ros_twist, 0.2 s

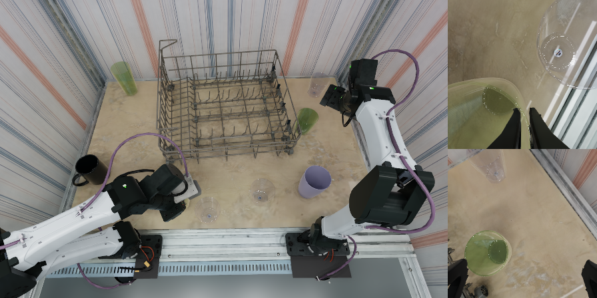R 406 -399 220, 57 -25 -78, -50 -86 -9, 91. L 114 131 107, 19 -34 -92, -89 -46 -2, 8. Camera -111 -4 845, 49 0 -87, -1 -100 -1

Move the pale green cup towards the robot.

right_twist: {linear: {x: 0.000, y: 0.000, z: 0.000}, angular: {x: 0.00, y: 0.00, z: 0.00}}
right_gripper: {position: 0.091}
left_twist: {linear: {x: 0.000, y: 0.000, z: 0.000}, angular: {x: 0.00, y: 0.00, z: 0.00}}
left_gripper: {position: 0.003}
